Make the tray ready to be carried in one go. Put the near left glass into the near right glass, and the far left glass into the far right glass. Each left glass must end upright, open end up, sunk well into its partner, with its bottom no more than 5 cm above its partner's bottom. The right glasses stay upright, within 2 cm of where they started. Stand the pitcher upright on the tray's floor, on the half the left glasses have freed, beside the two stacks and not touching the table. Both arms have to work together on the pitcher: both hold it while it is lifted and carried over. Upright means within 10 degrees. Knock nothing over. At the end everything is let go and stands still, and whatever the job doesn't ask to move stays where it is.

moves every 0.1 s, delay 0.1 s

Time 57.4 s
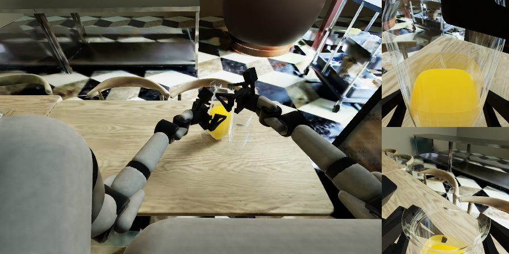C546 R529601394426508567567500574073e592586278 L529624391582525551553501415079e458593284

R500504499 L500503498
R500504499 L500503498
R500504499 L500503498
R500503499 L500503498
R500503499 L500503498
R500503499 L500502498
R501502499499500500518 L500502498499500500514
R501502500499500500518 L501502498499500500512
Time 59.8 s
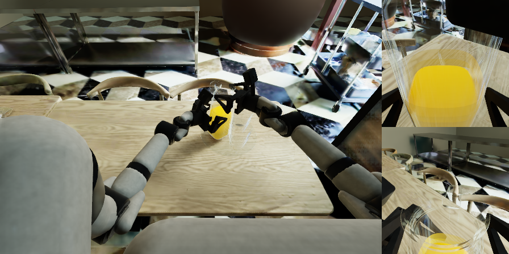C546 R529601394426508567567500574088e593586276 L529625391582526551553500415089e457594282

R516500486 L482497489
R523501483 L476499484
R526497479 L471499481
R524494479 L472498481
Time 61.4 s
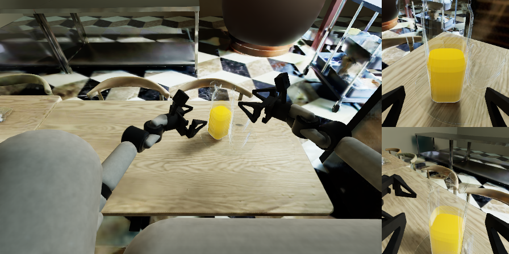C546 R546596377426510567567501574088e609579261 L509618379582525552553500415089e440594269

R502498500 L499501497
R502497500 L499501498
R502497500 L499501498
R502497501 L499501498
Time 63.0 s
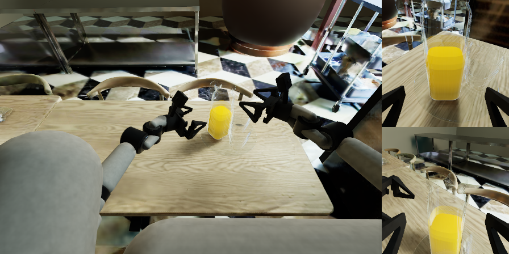C546 R547596377426509567567501574088e610578261 L508618378582526551553500415089e440594269

hold
hold
hold
hold
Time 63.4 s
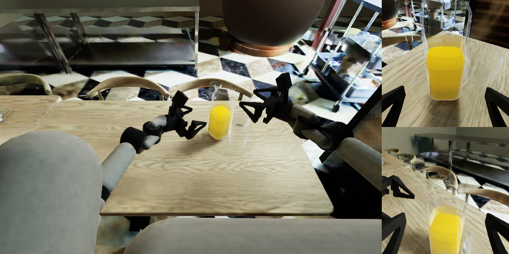C546 R547596377426509567567501574088e610578261 L508618378582526551553500415089e440594269

done
